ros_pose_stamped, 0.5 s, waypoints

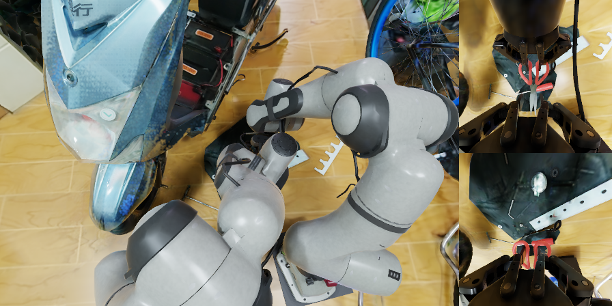R 361 -188 160, -47 26 -84, -37 -92 -8, 30. L 292 -162 218, 3 8 -100, -38 -92 -8, 40. Camera 87 -4 1212, 30 -7 -95, -23 -97 0
right_pose: {position: {x: 0.3610, y: -0.1881, z: 0.1601}, orientation: {x: -0.945, y: 0.172, z: 0.263, w: 0.091}}
right_gripper: {position: 0.0298}
left_pose: {position: {x: 0.2919, y: -0.1621, z: 0.2177}, orientation: {x: -0.981, y: 0.192, z: -0.006, w: 0.040}}
left_gripper: {position: 0.0402}

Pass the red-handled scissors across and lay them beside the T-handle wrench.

right_pose: {position: {x: 0.3610, y: -0.1880, z: 0.1600}, orientation: {x: -0.945, y: 0.172, z: 0.263, w: 0.091}}
right_gripper: {position: 0.0003}
left_pose: {position: {x: 0.2921, y: -0.1626, z: 0.1879}, orientation: {x: -0.980, y: 0.193, z: -0.008, w: 0.041}}
